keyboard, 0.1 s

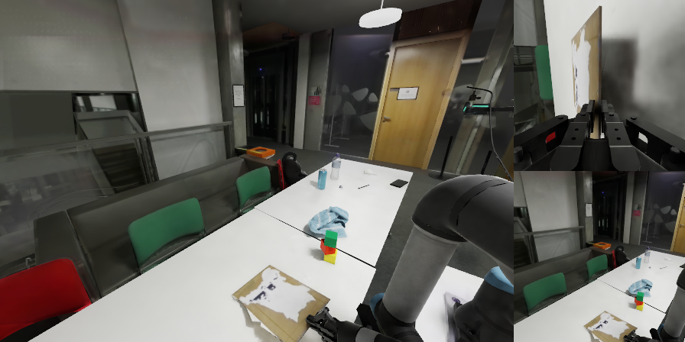R 159 639 371, -56 52 64, 35 85 -39, 8. Camera 720, -1 36 93, 100 2 0

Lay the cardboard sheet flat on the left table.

> f4 k1 l1 z6
